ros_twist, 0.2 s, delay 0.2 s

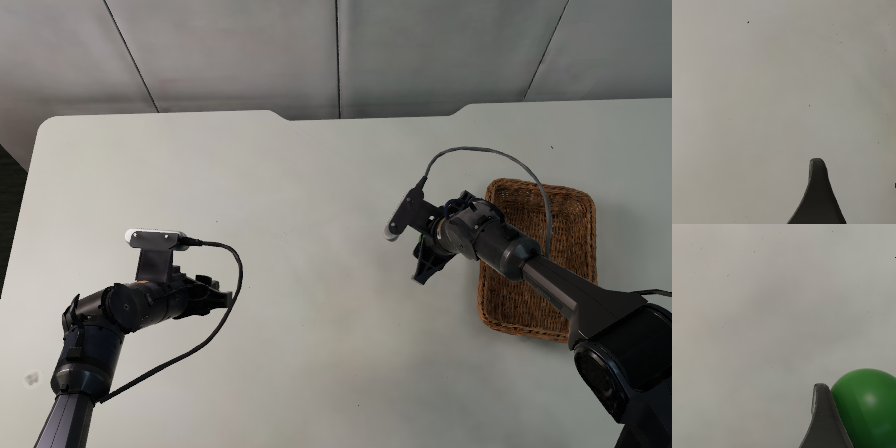R 398 -109 112, 33 11 -94, 81 -55 22, 44. L 294 259 202, 44 -24 -86, -17 -97 18, 42. Camera 4 50 1036, 42 0 -91, -2 -100 -1

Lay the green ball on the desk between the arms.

right_twist: {linear: {x: -0.014, y: 0.084, z: -0.008}, angular: {x: 0.02, y: 0.06, z: 0.03}}
right_gripper: {position: 0.028}
left_twist: {linear: {x: 0.000, y: 0.000, z: 0.000}, angular: {x: 0.00, y: 0.00, z: 0.00}}
left_gripper: {position: 0.042}
